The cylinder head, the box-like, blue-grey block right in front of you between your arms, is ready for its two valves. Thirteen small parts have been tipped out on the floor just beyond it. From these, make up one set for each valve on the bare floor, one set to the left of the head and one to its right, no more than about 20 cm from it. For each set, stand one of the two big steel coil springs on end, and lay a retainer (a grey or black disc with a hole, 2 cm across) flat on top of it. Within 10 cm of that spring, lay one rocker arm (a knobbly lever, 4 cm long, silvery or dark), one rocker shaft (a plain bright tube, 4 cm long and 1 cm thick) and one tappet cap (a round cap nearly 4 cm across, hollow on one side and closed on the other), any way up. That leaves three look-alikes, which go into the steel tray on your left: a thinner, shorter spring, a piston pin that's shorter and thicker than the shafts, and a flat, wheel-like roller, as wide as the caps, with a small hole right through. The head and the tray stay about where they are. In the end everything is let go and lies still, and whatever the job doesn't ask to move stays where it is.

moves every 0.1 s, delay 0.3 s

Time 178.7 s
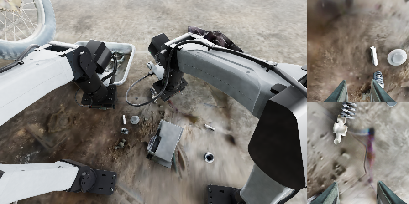C563 R503624316496600505582500557042 L447623298499600499600501502028

R480510514498515497500
R486508513499511497500
R488511511501508498500
R490511510502506499500
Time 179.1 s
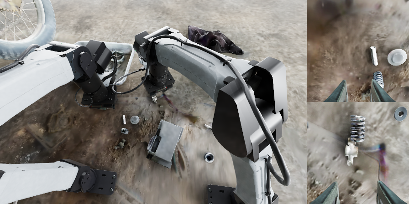C563 R494626321500600500590500543042 L447624298499600499600501502028

R492509508502504499500
R496510505501502498500
R498510502
R499511501501501498500
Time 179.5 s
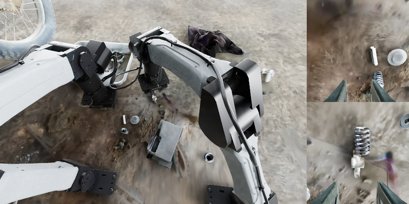C563 R491629324500600498594500535042 L447624298499600499600501502028

R501513499500501497500
R503515496498500496500
R503514496498500496500
R503515497499500496500
